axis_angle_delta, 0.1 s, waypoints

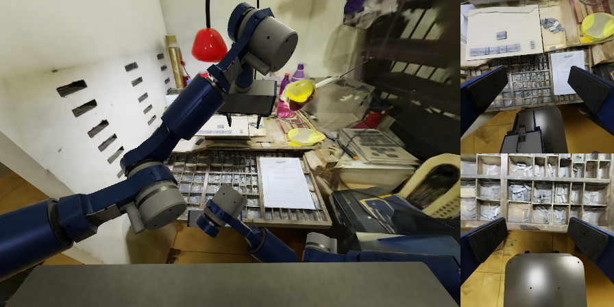R 409 45 -61, 52 0 -86, 0 -100 0, 86. L 580 -48 236, 50 -8 -87, -16 -99 0, 86. Base. Head 0 42. Camera 113 -2 513, 75 0 -66, 0 -100 -1

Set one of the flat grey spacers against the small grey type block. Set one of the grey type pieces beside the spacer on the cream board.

right position: 0.0 0.0 0.0; rotation: 0.48 0.47 -0.74 0.4
left position: 0.0 0.0 0.0; rotation: 0.30 0.33 -0.89 0.7
base: 1.0 -0.2 0.0
head: 0.0 -0.3
